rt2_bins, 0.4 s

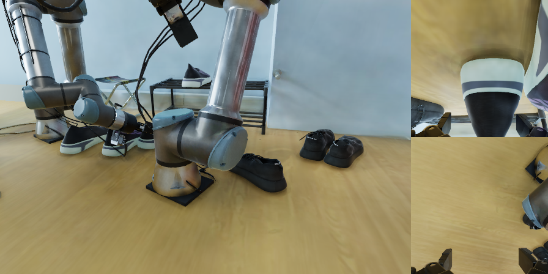R -214 -621 420, 31 -38 -87, 78 62 0, 88. L 176 -94 68, 87 0 -50, 0 100 0, 88. Camera -482 -831 426, 76 53 -38, 57 -82 -1

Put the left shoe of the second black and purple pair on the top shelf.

0 128 128 128 128 128 128 0 129 122 128 128 128 133 0
